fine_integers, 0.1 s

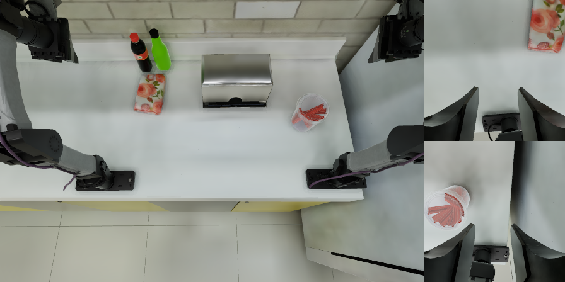R 283 -438 302, 46 3 -89, 2 -100 -2, 41. L 293 430 302, 49 -5 -87, -8 -100 2, 43. Camera -158 25 878, 33 0 -94, -1 -100 -1
28272,-43792,30156,-30261,-258,-7360,4108,29266,42992,30185,30025,-1077,7819,4344

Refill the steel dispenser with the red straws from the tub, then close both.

31560,-40105,28894,-29162,-3379,-8086,0,34455,38069,30275,27822,-4865,10648,3638
